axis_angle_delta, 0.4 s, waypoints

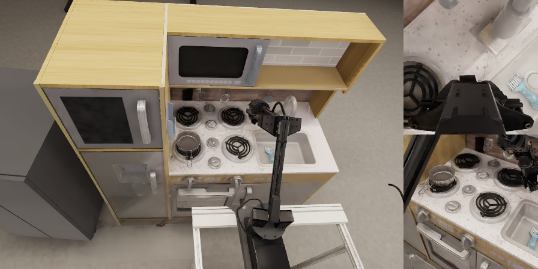R 452 -97 127, 28 -28 -92, -72 -70 0, 30. Camera -194 257 940, 58 -11 -81, -9 -99 8

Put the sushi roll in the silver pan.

position: -5.9 15.0 2.3; rotation: 0.68 0.39 -0.63 17.2; gripper: 0.0
